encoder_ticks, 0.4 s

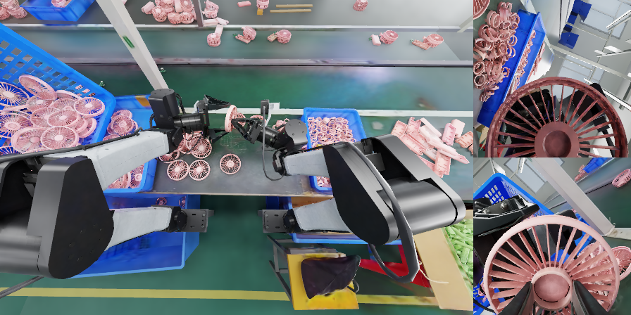R joints 13 97 24 79 -51 50, 320 -2 177, 44 90 6, 65 -27 -71, 25. L joints -3 88 40 23 68 -87, 333 33 175, 28 -95 -16, 39 -4 92, 98. Camera 50 -5 554, 35 0 -94, 1 -100 0
2197,3152,2316,2949,1470,2618,25,2010,3054,2499,2312,2824,1054,98

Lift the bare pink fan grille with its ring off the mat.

2197,3153,2316,2949,1469,2618,0,1993,3053,2500,2316,2822,1053,98
